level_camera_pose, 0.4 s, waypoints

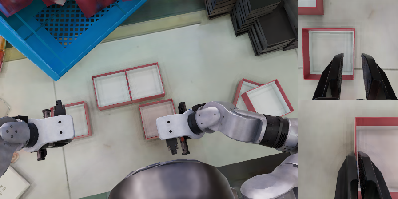R 37 676 62, -61 77 -15, -21 3 98, 2. L -188 633 58, 41 91 9, 19 1 -98, 22. Camera 708, 0 98 22, 100 0 0
R509669265439577485479503598002 L453658265541591509519501402022

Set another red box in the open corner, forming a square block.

R509668266438577485479502598001 L453659264541591508522499402022
